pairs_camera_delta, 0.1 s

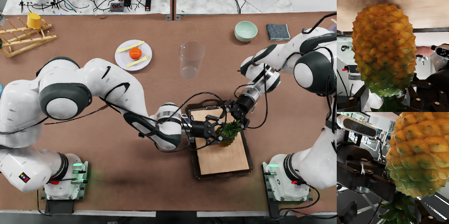R 260 61 873, -63 66 -42, 68 72 11, 89. L 265 90 900, 99 10 11, 5 -93 36, 62. Camera 1026, -2 -36 -93

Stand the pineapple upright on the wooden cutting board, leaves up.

R: position x=+26 y=-14 z=+19 rotation rx=-0.9 ry=-1.1 rz=-0.6 grip=+1 | L: position x=-8 y=+5 z=+6 rotation rx=+0.2 ry=-0.8 rz=+0.8 grip=-37
